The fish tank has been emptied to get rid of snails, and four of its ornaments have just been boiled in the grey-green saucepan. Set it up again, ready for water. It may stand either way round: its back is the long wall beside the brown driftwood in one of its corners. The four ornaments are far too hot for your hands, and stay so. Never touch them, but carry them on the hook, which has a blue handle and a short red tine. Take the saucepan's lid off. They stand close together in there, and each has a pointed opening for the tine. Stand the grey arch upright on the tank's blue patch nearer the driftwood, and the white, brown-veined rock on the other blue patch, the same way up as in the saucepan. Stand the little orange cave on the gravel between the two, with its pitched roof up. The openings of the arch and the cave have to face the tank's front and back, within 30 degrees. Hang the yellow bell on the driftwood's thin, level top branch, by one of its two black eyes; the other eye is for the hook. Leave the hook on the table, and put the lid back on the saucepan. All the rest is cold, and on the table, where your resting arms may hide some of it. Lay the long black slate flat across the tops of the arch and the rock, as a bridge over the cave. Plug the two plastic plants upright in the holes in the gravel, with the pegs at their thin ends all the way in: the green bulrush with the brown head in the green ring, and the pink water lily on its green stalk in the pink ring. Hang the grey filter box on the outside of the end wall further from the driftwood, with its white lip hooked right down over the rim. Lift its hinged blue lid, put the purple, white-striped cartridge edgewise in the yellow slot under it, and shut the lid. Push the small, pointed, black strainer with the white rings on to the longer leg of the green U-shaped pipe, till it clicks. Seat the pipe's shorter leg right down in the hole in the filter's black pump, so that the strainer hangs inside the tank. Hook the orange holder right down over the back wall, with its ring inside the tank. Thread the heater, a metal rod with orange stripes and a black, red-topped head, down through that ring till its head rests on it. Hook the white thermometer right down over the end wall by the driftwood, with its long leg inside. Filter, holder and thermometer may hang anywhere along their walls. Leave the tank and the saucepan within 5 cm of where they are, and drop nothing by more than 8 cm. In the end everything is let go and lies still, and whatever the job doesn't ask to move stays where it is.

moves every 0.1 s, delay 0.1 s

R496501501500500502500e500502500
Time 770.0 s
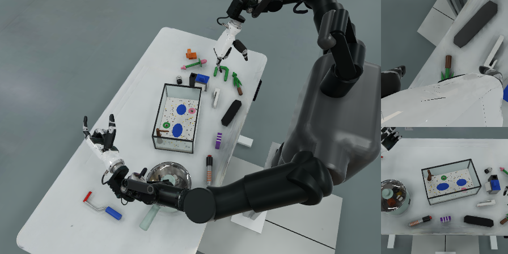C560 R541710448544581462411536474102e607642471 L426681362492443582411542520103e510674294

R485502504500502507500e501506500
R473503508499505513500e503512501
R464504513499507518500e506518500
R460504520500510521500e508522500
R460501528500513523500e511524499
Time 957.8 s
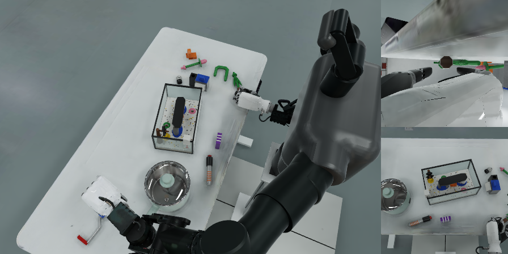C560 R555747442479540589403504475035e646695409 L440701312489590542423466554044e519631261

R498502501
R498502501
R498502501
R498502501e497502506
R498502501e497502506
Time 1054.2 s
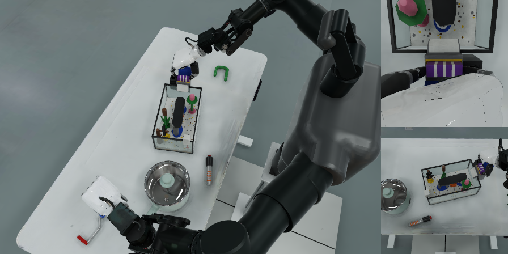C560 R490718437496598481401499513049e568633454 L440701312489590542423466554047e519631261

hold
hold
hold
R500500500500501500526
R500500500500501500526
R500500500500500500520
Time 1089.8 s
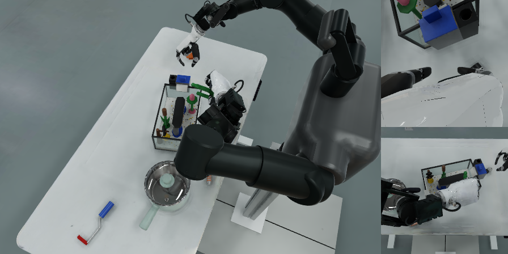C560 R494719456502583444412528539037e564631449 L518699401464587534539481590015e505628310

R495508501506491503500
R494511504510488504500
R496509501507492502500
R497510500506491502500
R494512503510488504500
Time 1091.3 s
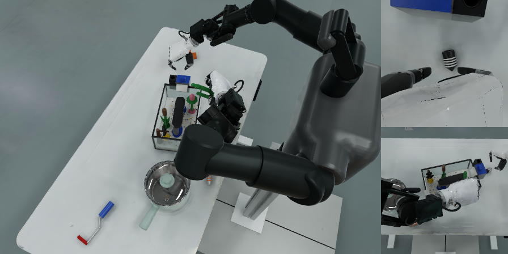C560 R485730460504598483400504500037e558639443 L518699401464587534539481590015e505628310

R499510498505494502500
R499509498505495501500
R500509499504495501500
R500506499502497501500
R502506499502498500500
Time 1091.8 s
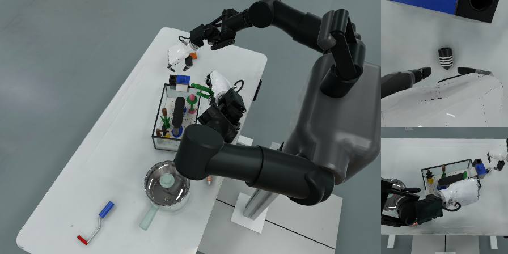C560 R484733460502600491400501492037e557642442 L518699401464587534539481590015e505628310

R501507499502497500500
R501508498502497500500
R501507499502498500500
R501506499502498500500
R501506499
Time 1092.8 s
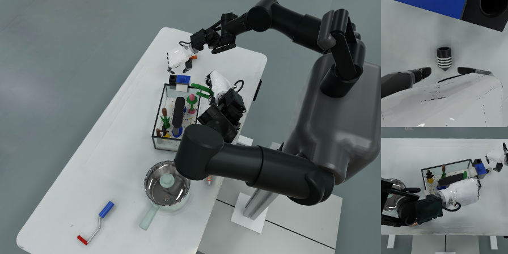C560 R483736460500600497401500486037e557645441 L518699401464587534539481590015e505628310

R501506499501498500500
R502506499501498500500
R502505499502498500500
R502505499
R501505498501498499500
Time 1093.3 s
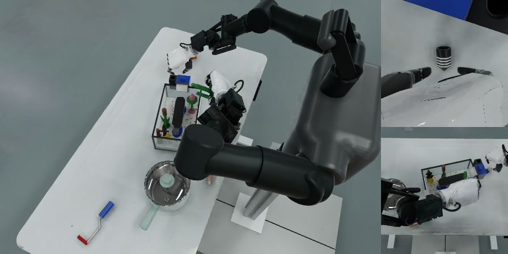C560 R483737460499600499401499483037e556646441 L518699401464587534539481590015e505628310

R501504499
R502504499
R502503499
R502503499
R501502500
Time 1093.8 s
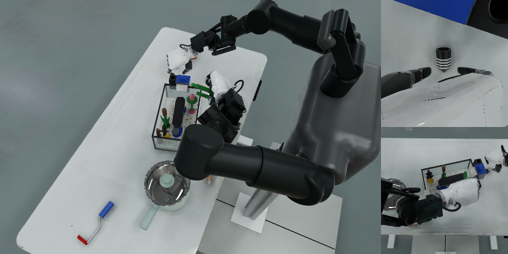C560 R483738460500600500402500482037e556647440 L518699401464587534539481590015e505628310

hold
hold
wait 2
R500504500
R500508500
R501510499
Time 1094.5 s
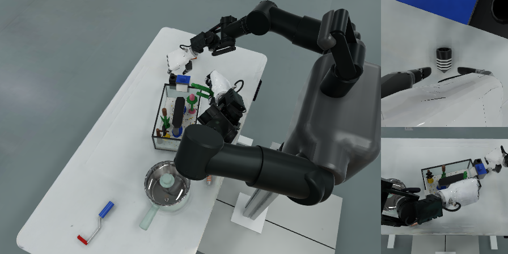C560 R483739460500600500402500482037e556648440 L518699401464587534539481590015e505628310

R501509499
R500506499
R500505499
R500505499
R500506499
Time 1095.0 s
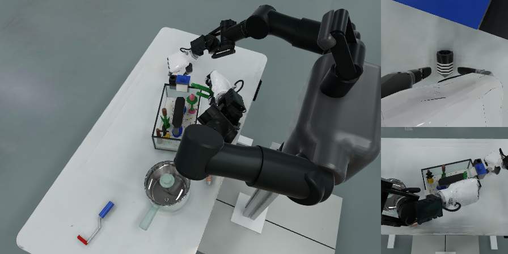C560 R483743460500600500402500481038e556651440 L518699401464587534539481590015e505628310

R499505499
R499505499
R500504499
R500504499
R499502499
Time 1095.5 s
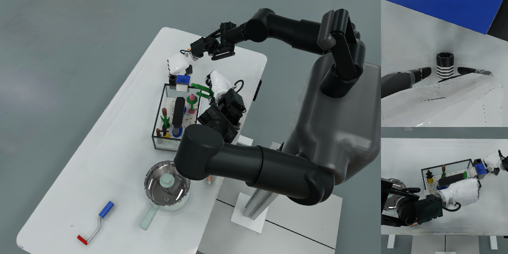C560 R483745460500600500402500481038e557654439 L518699401464587534539481590015e505628310

R500502499
R500502499
R499502500
R499502500e503504504
R500503499e503504504
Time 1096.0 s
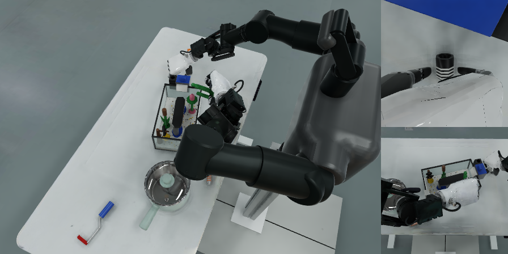C560 R483746459500600500402500481038e557656439 L518699401464587534539481590015e505628310

R501503504
R500501503
R500501501
R500502500
R500502500
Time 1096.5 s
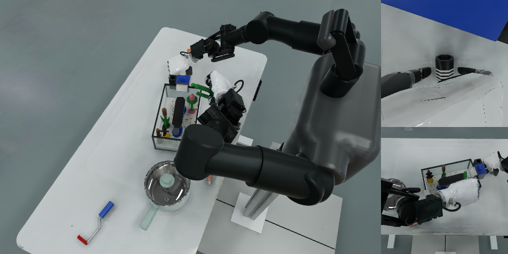C560 R483747460500600500402500481038e558657440 L518699401464587534539481590015e505628310

R500503499
R500503499
R500502499
R499500500500500500460
R499500500500500501460
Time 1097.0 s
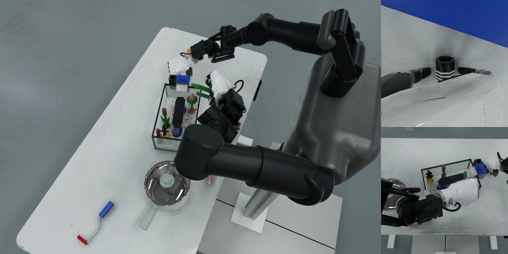C560 R483748460500600500402500481031e558659440 L518699401464587534539481590015e505628310

R500500499500500501482
R500500500500500500482
R500499500500500500482
hold
hold
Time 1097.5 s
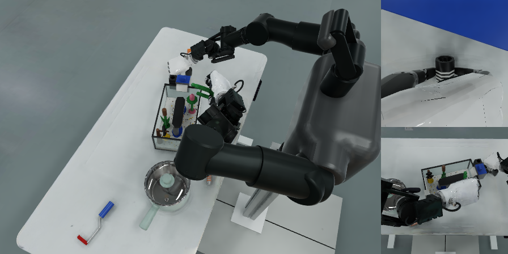C560 R483749459500600500402500481024e558658440 L518699401464587534539481590015e505627309

hold
hold
L505493497498507499491
L510487493495513499491
L509480491494514500491
L511478491492513499491
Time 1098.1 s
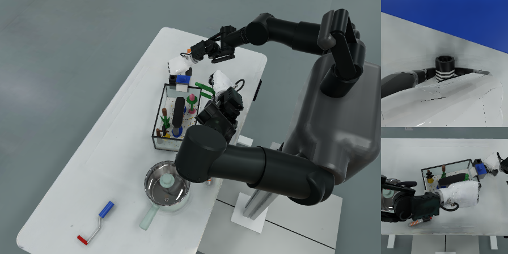C560 R483749459500600500402500481024e558658440 L521697399470589533550485585015e506624307

L505485496496507500491
L499492501
hold
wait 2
R501496503498501499490e501496503
R504482506495502497490e504484512
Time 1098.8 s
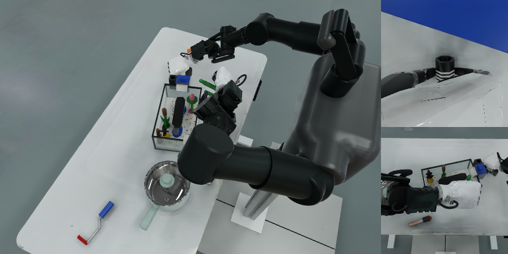C560 R484748459500600500402500481024e558657441 L523692397472591531557490581015e508619304

R506461508491502497490e509466523
R505438504487500499490e516452530
R503418494484497501490e524446532
R502405483484493505490e531446530
R504403478486491507490e535453525
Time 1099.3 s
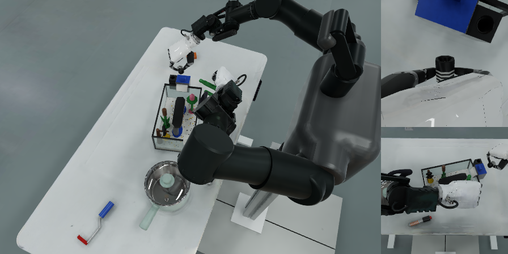C560 R486722455503597477403498477024e565640451 L523692397472591531557490581015e508619304

R506416480490491507490e532464518
R505446489495494506490e522479511
R503477497498498503490e510491505
R502496501
hold
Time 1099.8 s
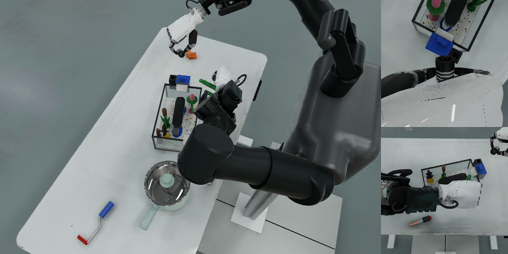C560 R487693447497594465407485467024e577627458 L523692397472591531557489581015e508619304

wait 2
R502505495500498500490e501503502
R506513482498493504490e505511507
R513521466496487510490e511522514
R520520455494483514490e517530518
R524510449491482519490e522533519
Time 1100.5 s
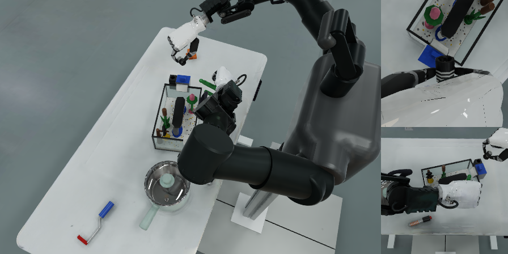C560 R489696436491592462415473454024e580632461 L523692397472591531557489581015e508619304

R527496450491483523490e526532517
R529485456491485523490e527528514
R526482468493489519490e523521510
R518489482496494512490e515513506
R509497494498498504490e507506502
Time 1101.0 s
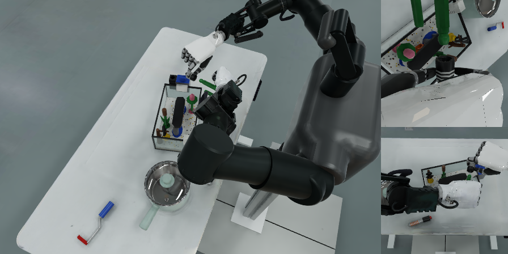C560 R499689413469579447449439440024e590644468 L523692397472591531557489581015e508619304

R503501500
hold
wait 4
L498500501
L496500503
L494501505
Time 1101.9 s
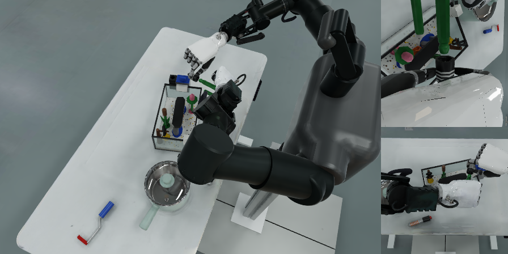C560 R501688412468578446450437440024e592646468 L522692397472591531557489581015e508619304

L494502505
L493502505
L493502505
L494502505
L495502504
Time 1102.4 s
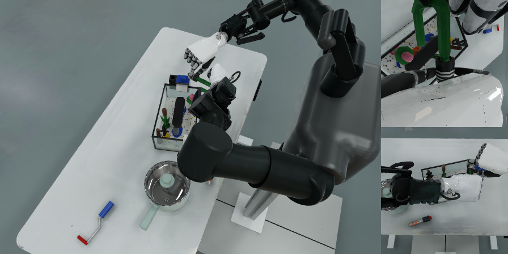C560 R501688412468578446450437440024e592646468 L519692400472591531557489581015e508619306

L495502503
L495502503
L494502504
L495502503
R501500498 L497502502
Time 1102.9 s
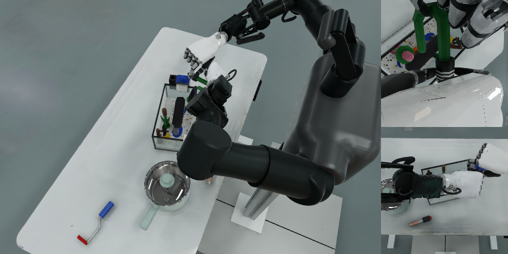C560 R500688413467578446450437440024e592646468 L517692402473591532558489581015e507620307

R501500497 L497501501
R501500497 L498501501
R502500497 L498501500
R502500497 L498501500
R502500497 L498501500
R501500497 L498501500
R501500497 L498501501
R502500497 L498501501
R502500497 L498501500
R501500497 L497500500
R501500497 L497500500
R501500497 L498500500
R501500497 L498500500
R501500498 L498500500
R501500498499499500526 L498500500
R501500498499499500526 L498500500
R501500498500499500519 L497500500
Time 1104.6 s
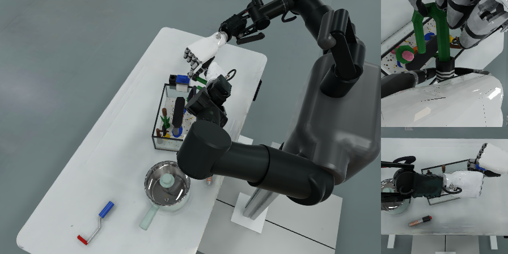C560 R501688412468577445450437440030e592646468 L516692402473591532558489581015e507620307

R498500502500501500505
R499500502
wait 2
R495500504
R492501506
R491501505
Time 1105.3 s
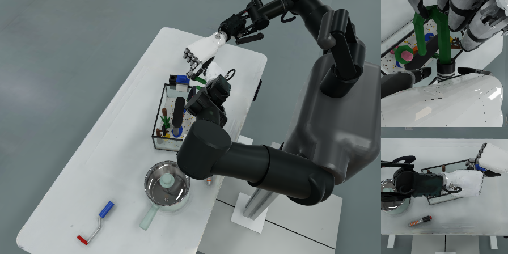C560 R500688413468577445450437440037e591646468 L516692402472591531558489581015e507620307

R492501504
R492501504
R493500503
R495500502
R495499502e499507499
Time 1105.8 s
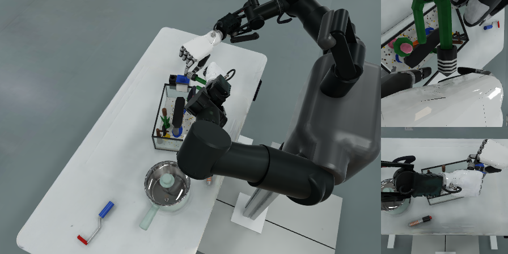C560 R496689416468577445450437441037e589648467 L516692402472591531558489581015e507620307

R495499502e499508499
R498506502
R497504502
R496501502
R497501501
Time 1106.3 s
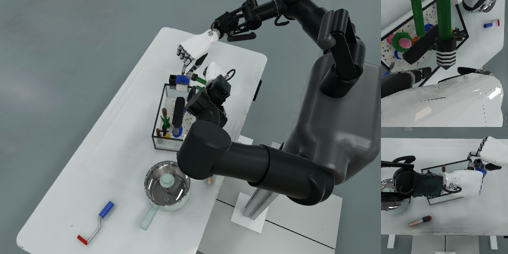C560 R494689417468577445450437440037e588650467 L516692402472591531558489581015e507620307

R497501501
R497500501
R498500501
R498500500
R498500500
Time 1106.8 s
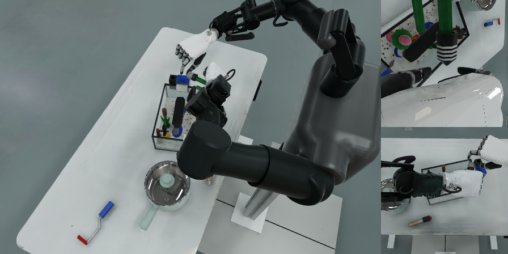C560 R493689418468577445450437440037e587650466 L516692402472591531558489581015e507620307

R498499500
R497499501
R497499501
R498499500
R498499500
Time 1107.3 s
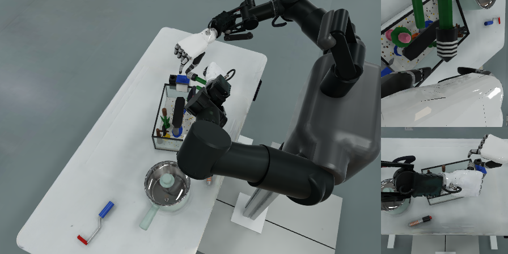C560 R492690419468577445450437441037e586651466 L516692402472591531558489581015e507620307

R497499501
R497499501
R498499500
hold
hold
